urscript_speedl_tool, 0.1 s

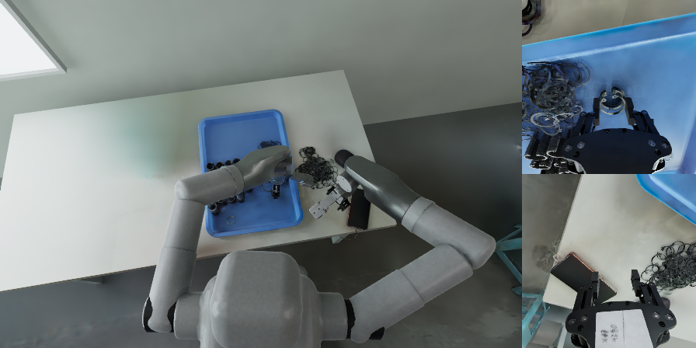R 266 1072 345, 0 100 0, -62 0 78, 44. L 52 1169 426, 0 100 0, -3 0 -100, 34. Camera 1199, -1 92 39, 100 1 0

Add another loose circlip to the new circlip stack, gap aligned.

speedl(in_tool([0.000, 0.000, 0.000, 0.00, 0.00, 0.00]), a=5) # right
rq_move(99) # right
speedl(in_tool([-0.001, 0.000, 0.024, 0.00, 0.00, 0.00]), a=5) # left
rq_move(152) # left
